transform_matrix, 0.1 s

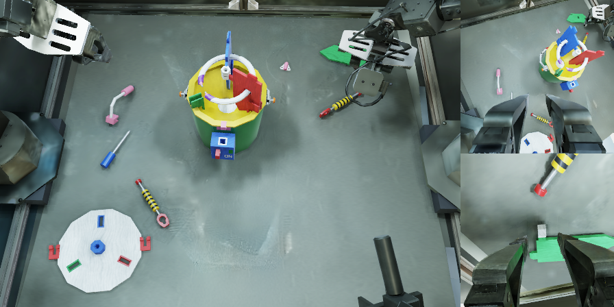R 237 -281 33, 17 -6 -98, 31 95 0, 33. L 49 217 309, 37 -42 -83, -45 -86 23, 23. Camera -374 3 836, 44 2 -90, 3 -100 -1
right matrix: -0.934 0.311 0.173 0.237 0.305 0.950 -0.060 -0.281 -0.183 -0.003 -0.983 0.033; gripper: 0.033
left matrix: 0.811 -0.450 0.374 0.049 -0.285 -0.862 -0.419 0.217 0.511 0.233 -0.827 0.309; gripper: 0.023

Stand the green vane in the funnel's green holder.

right matrix: -0.934 0.311 0.174 0.239 0.306 0.950 -0.058 -0.281 -0.184 -0.001 -0.983 0.027; gripper: 0.032
left gripper: 0.024
